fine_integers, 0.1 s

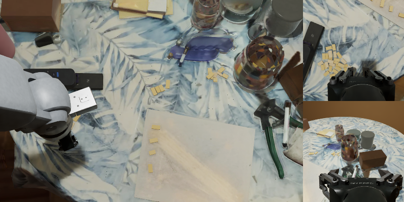R 306 -330 186, 80 23 -56, 28 -96 1, 102. L 336 224 47, 0 0 -100, -91 -41 0, 25. Camera 136 31 1041, 29 0 -96, 1 -100 0
30610,-32996,18593,-26392,-3894,-14039,10180,33570,22381,4739,-26329,17074,32,2451

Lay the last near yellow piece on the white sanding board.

30610,-32996,18592,-26392,-3894,-14039,10180,34073,23692,4419,-26545,16746,21,2440
